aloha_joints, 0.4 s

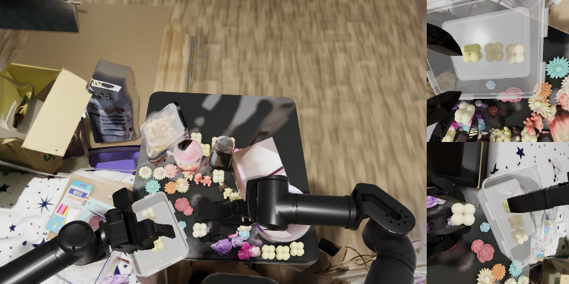R joints -87 -30 94 -118 -70 54 14, 329 82 72, -6 53 -85, 100 9 -2, 45. L joints 72 89 60 -140 165 17 58, 289 204 93, 12 -36 -93, 37 -85 37, 65. Camera 59 42 1137, 49 2 -87, 5 -100 1
[1.262, 1.553, 1.047, -2.447, 2.883, 0.297, 1.020, 0.69, -1.525, -0.529, 1.635, -2.054, -1.228, 0.939, 0.251, 0.47]

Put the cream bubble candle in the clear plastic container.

[1.240, 1.449, 1.066, -2.398, 2.872, 0.489, 0.856, 0.69, -1.488, -0.623, 1.630, -2.089, -1.124, 0.780, 0.368, 0.30]
